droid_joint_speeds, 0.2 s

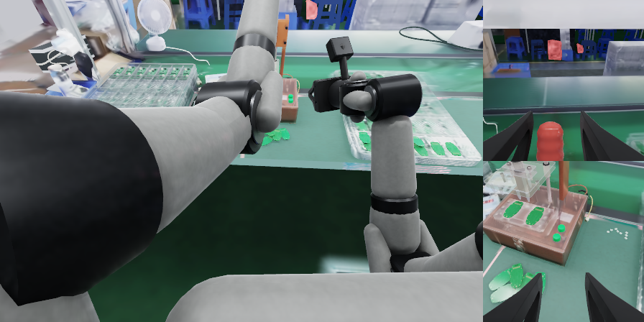R joints -2 2 -6 -141 -7 80 -15, 593 -127 166, 86 21 -47, 24 -97 0, 37. L joints -52 -30 11 -65 -12 33 3, 802 -14 391, 99 -14 -8, -14 -99 0, 41. Torso joints 560. Base. Camera 63 60 484, 69 1 -72, -1 -100 -3

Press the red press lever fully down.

[0.00, 0.00, 0.00, 0.00, 0.00, 0.00, 0.00, 0.59, 0.00, 0.01, 0.00, 0.00, 0.00, 0.00, 0.00, 0.83, 0.000, 0.000, 0.000, 0.00]
